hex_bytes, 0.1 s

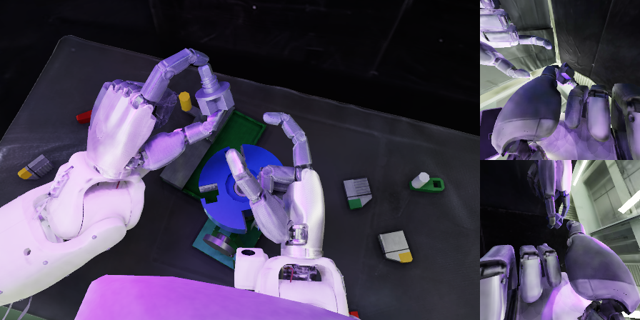R 10 455 219, -69 -36 63, -51 -37 -78, 70, tips -54 -54 202, -53 -135 203, -21 -75 99, -2 -79 92, 15 -87 82. L -40 416 273, 88 1 48, -30 -76 57, 52, tips -52 67 200, -52 132 201, -20 75 102, 0 77 96, 19 83 84. Camera 796, 0 92 40, 100 0 0

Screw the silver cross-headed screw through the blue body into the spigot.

7D47C180E8007F17E35548008008008008008008008008008008008008008008008067FF8417FA821811E98800800800800800800800800800800800800800800800
